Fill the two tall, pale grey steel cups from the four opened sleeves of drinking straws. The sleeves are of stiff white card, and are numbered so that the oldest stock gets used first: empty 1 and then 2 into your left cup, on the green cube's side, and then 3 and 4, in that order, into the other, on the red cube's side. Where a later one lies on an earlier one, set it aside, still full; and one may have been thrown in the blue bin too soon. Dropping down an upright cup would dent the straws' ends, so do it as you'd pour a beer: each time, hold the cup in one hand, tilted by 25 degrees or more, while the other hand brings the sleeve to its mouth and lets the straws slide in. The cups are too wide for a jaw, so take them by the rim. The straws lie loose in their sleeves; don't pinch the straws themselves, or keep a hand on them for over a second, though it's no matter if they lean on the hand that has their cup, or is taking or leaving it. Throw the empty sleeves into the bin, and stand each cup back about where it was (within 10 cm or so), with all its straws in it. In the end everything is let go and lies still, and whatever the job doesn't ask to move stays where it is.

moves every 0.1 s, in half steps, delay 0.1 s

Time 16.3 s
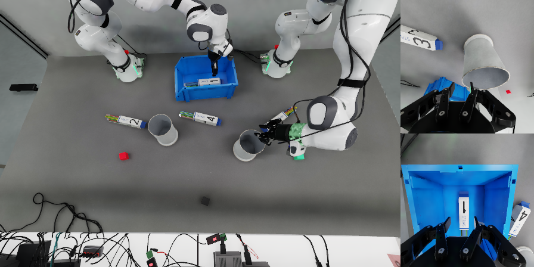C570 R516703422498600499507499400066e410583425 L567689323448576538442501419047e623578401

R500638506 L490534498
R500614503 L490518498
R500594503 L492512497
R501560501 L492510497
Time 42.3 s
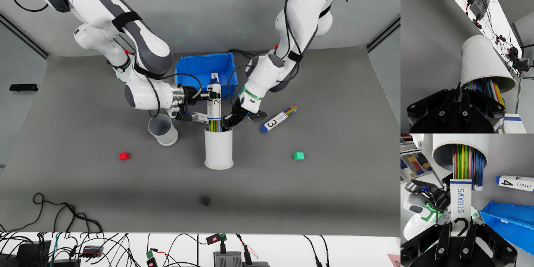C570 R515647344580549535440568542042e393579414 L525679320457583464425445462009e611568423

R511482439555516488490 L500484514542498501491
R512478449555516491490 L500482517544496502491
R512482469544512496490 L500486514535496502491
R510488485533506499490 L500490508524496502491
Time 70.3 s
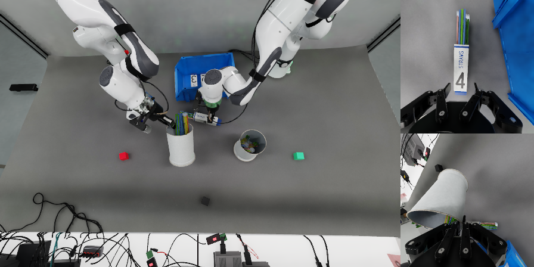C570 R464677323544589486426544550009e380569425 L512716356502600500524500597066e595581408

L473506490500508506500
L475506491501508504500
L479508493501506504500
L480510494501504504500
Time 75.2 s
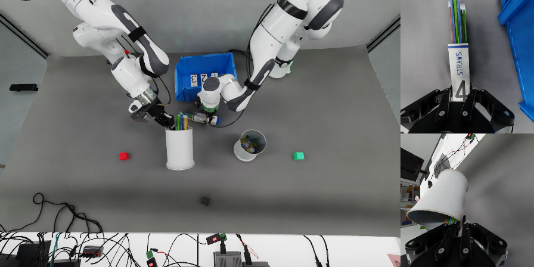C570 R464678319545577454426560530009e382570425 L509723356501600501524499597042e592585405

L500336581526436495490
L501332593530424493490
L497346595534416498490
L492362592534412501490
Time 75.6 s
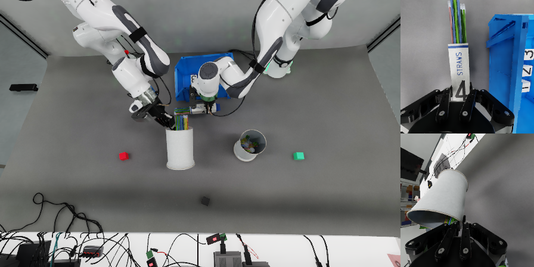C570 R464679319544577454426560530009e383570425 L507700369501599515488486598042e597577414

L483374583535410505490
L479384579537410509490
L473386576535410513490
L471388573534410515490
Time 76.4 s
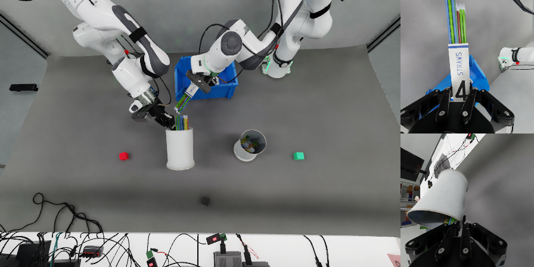C570 R464678319545577454426561530009e383570425 L491664388461587532422451539042e608566434

L418402502514412526490
L411414475511416526490
L430446462508436520490
L451472458507456516490
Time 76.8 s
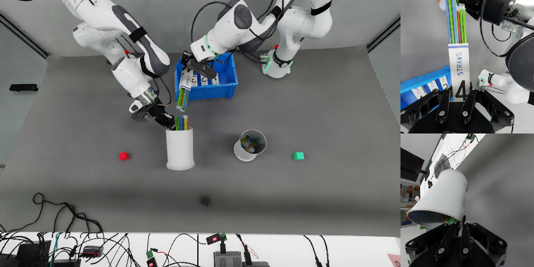C570 R464678319545577454426561530009e383570425 L478649386440579514420440502042e611564443

L475492471507476510490
L485502481506488506490
L489506491506494503490
L490504496504496504490
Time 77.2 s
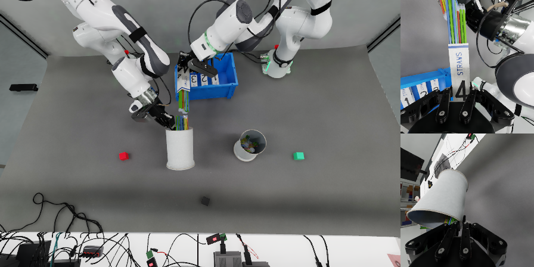C570 R464678319545577454426561530009e383570425 L476648383437577509422438494042e610564443

L490502496
L490500496
L492502497
L493502498
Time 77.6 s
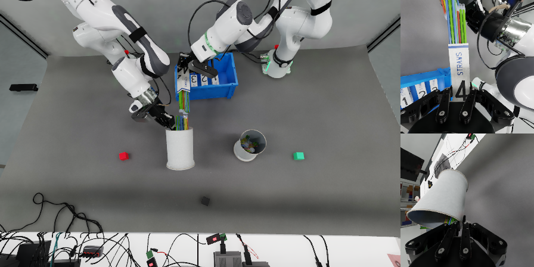C570 R464678319545577454426561530009e383570425 L475648383436576509423437491042e610564442

L494500500
L494498500
L496496499
L497496497
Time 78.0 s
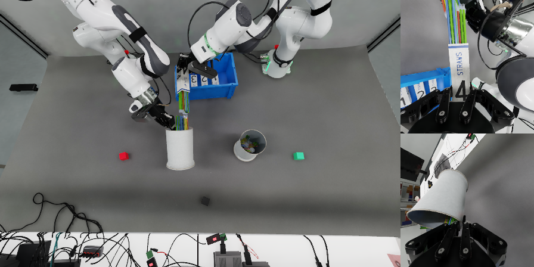C570 R464678319545577454426561530009e383570425 L475648383436576509423436491042e610564442

L500496497
hold
hold
hold
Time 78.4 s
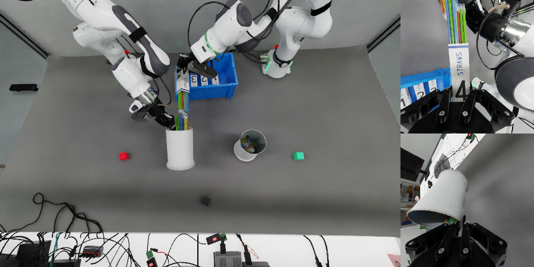C570 R464678319545577454426561530009e383570425 L475648382436576509424436492042e609564442

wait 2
L500498494503502500490
R503500500 L499496487506502500490
R504500499 L501490463514504503490
R506502500499498501491 L502486442520506506490
R507502499 L503488414525504509490
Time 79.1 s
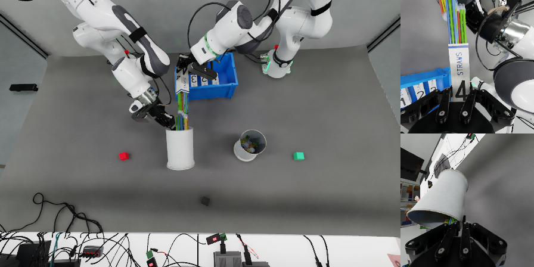C570 R464678319545577454426561530009e383570425 L475647380435575513424435490042e609565438

R507502499 L500494397527502510490
R507502499 L496504387528500512490
R506502500 L492512382528498515490
R504500501503498500491 L489514385532496516490
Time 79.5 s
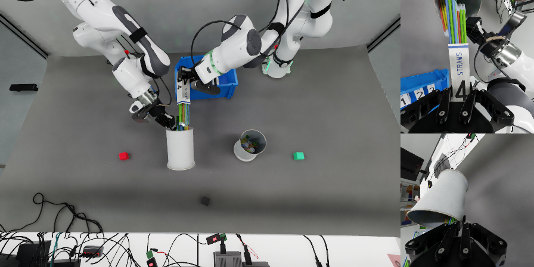C570 R464679319545577455426560530009e383570425 L477646363430568522428433481042e607568427

R504498504506498500491 L488512389537496518490
R506498509517498500491 L487502401544494519490
R500496511528500500491 L487494406549490522490
R496492515537504501491 L487484421553488521490
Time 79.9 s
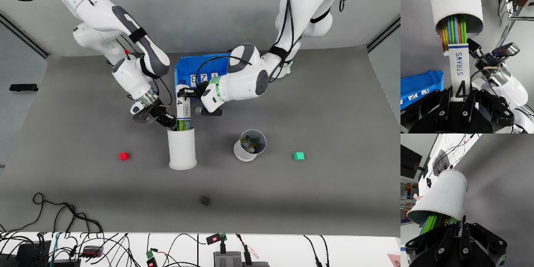C570 R466680320546581463425557533009e383570424 L476647345421553533438431462042e605576410

R493486518541504499491 L488480431558486519490
R491480522541504499491 L490476443558486514490
R490478524540504501491 L491474453558488511490
R490480521531504503491 L491478473545492506490
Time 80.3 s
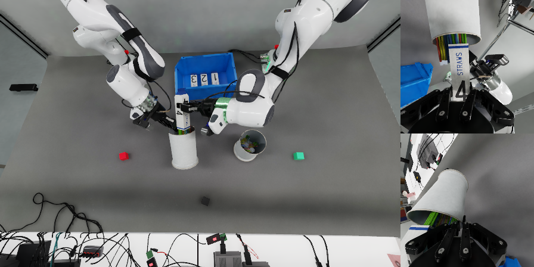C570 R467679321547586478425551543009e382570424 L476644336415536538448437443042e605582400

R487486515523506503491 L490482487533494502490
R486490511514506503491 L491470514520498497490
R486496511508506503491 L492454538513498496490
R487498510506504503491 L493428565510500496490
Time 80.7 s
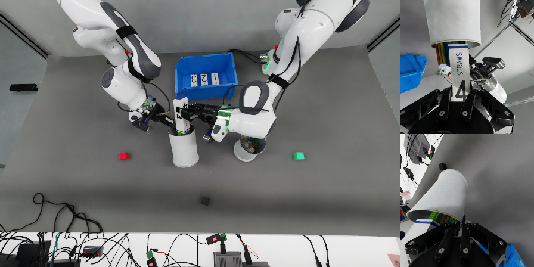C570 R467677322547587485426548547009e381570423 L475641333413529539451442435042e606585397

R489498511504504504491 L497408586506500494490
R491498511504504504491 L501420619499506487490
R491496508503504503491 L509444644492510480490
R493494507 L513500669481518469490
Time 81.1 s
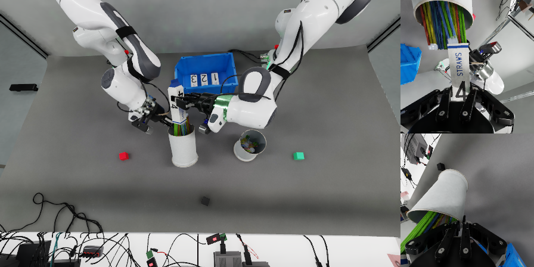C570 R466678323545588486426546549009e381570423 L472627343413528541450440437042e606580404

R494494506 L516552680471524459490
R490494507 L520600679457528447490
R489496508501502501491 L522626669449528441490
R467494524513506502491 L525636657443526435490
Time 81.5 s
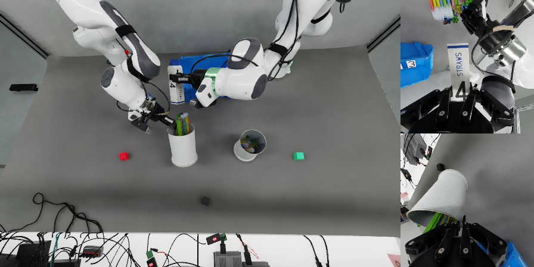C570 R466677323545588486426546549009e380570424 L471634368427550547432440458042e605573416

R447492537523510503491 L527638649439522431490
R424492551535516502491 L530636640439518428490
R409492558542520501491 L533632635436516428490
R406500564548522498491 L535630628439510431490
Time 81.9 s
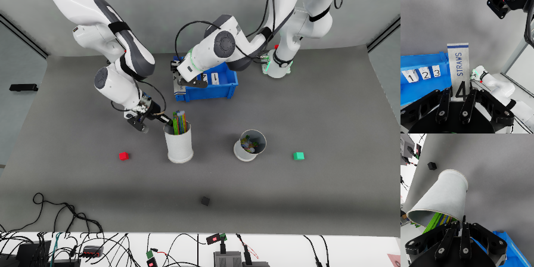C570 R456675330544590500430534563009e377568427 L471657394461585534408462488042e600570425

R410508565550522497491 L534628621439506434490
R420522564551520492491 L529628616446502441490
R431534564554520487491 L522630612450500446490
R445552559550518482491 L517638604464498460490
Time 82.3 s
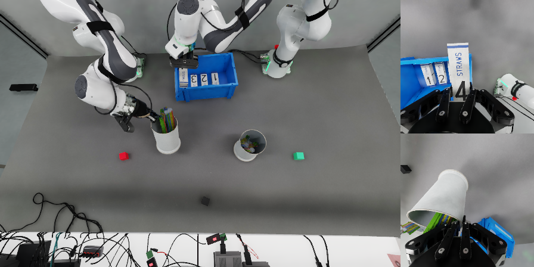C570 R444677338544588517436518574009e373567428 L474672412487598513401487499042e594572430

R455568552546518481491 L514644592472496468490
R477574531533512482491 L512646558482494481490
R494574517521506485491 L512646530486494491490
R508562503512502486491 L508620503489494497490
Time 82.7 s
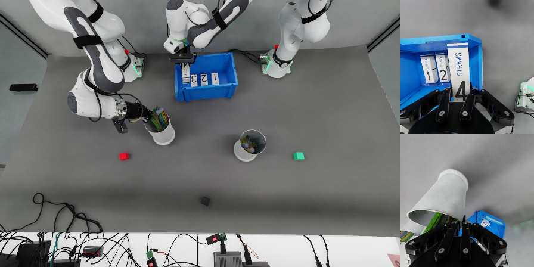C570 R435685346550581530442505582009e372568425 L474693427500600505400500500042e585577429

R517548497506502489491 L511594489490496498490
R518530493503500489491 L510550485489496500525
R517518489499500490491 L509518486489496500525
R517512486497500489491 L509466486487496501525
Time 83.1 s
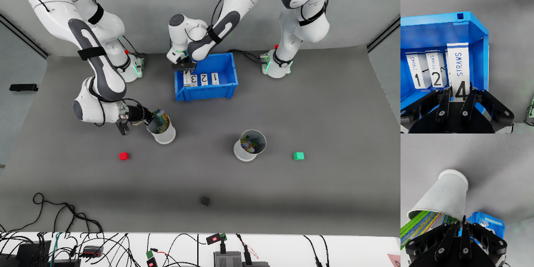C570 R435690347550580533442502582009e373570421 L475705427501600506400501499049e580581426

R519508485497502489491 L509428486487496501517
R517508486497502489491 L510390473487496501505
R517510486499502490491 L516362465487496498500
R512512486499500493525 L519376465490498498523
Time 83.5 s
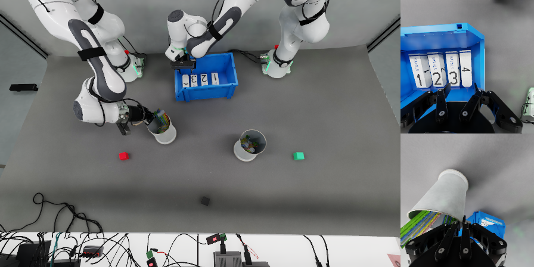C570 R436690347552579533443504582009e373570421 L473695425499600504400499498066e583579428

R507512487499500496525 L522402468493498498523
R504504490499500499525 L523446481494500497522
R500498494500500500515 L523478492496500496510
R499480501 L521494499
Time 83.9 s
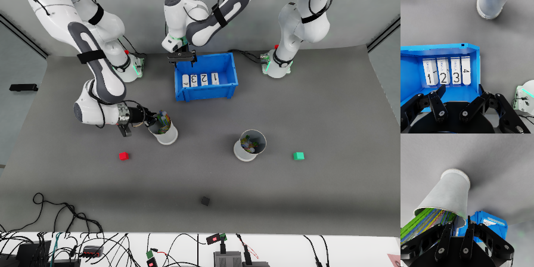C570 R438690344554578531443507582033e374570420 L473683421499600501400499498089e587575430

R497460506 L518498502
R494428508 L517498500
R489400511 L517496500
R476372510 L514496500
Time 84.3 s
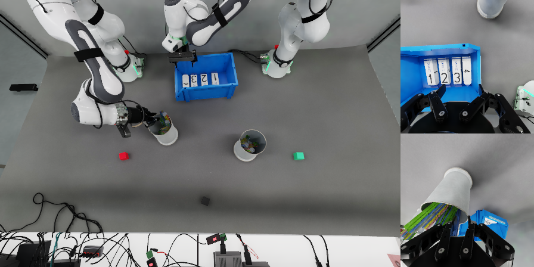C570 R439684343556577531443509581034e373569421 L474683421500600502400500498089e587575430

R463356508504502507500 L511496500
R459382512504502510540 L510496499
R462414515503502511540 L509496497
R469460519504500513540 L507496499
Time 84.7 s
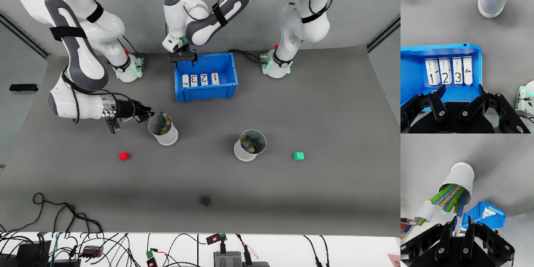C570 R437663340558576530444511582055e370567427 L475683421500600501400500498089e587575431

R476492524507500513540 L506498497
R478508524507500513527 L504500499
R477512522507500513514
R478512521507500513500
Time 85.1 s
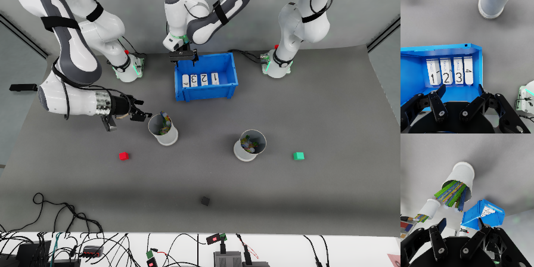C570 R436661341558576530443511582088e369566429 L476683421501600501400501498089e588574431

R478512521507500513500 L497502497
R483508520504500510500 L497502497
R488504514503500506500 L496502496
R494500511 L497500497
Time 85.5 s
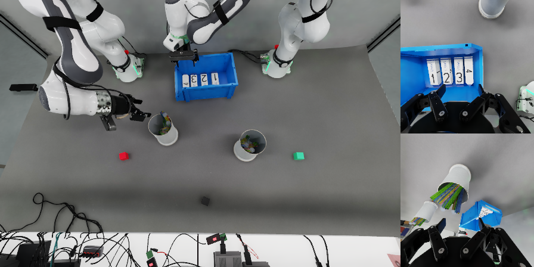C570 R434663342554578532443506582088e369566429 L476683421501600500400501498089e588574431

R497498508 L496500499
R498498507 L496500499
R499498504 L494500500
R499496504 L494500500
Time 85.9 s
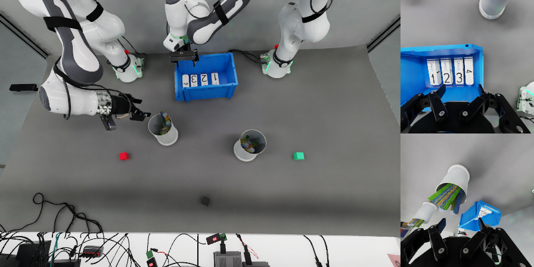C570 R434663343554578532443506582088e369566430 L476683421501600500400501498089e588574431

L496500499
L497500500
hold
hold
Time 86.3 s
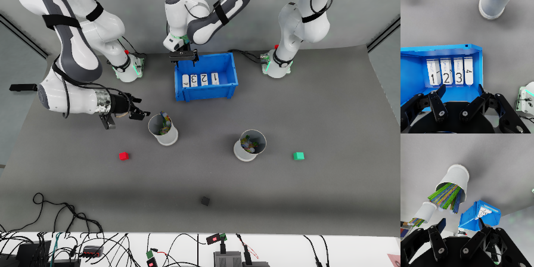C570 R434662344554578532443506582088e368566431 L476683421500600500400500498089e588574431

R503504497
R503504497
R501502496
R501502496
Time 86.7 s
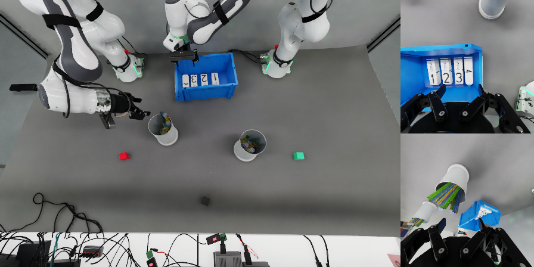C570 R434662344554578532443506582088e368566431 L476683421500600500400500498089e588574431

R501502496
R501502496
R501502496
R501502496
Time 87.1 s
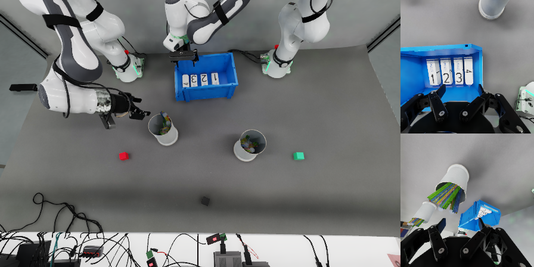C570 R434662344554578532443506582088e368566431 L476683421500600500400500498089e588574431

R501502496
R501502496
R501502496
hold
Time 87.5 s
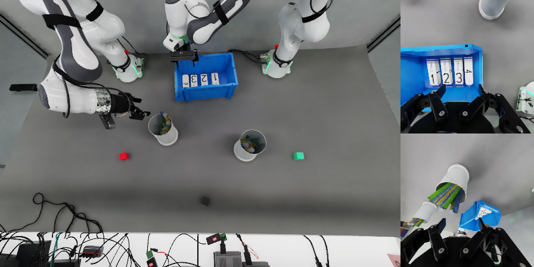C570 R434662344554578532443506582088e368566431 L476683421500600500400500498089e588574431

done
